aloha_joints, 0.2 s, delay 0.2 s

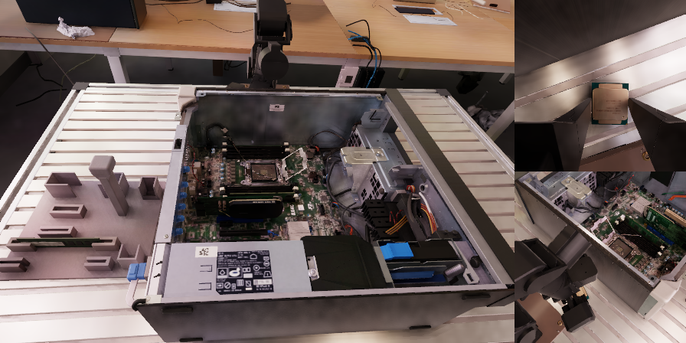R joints -3 50 20 -45 6 19, 152 -24 -5, 25 -11 -96, -38 -93 1, 41. Camera 739 -124 470, -66 12 -74, 11 99 6
[-0.049, 0.866, 0.352, -0.793, 0.098, 0.326, 0.48]

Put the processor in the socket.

[-0.373, 0.858, 0.392, -0.843, 0.084, 0.321, 0.41]
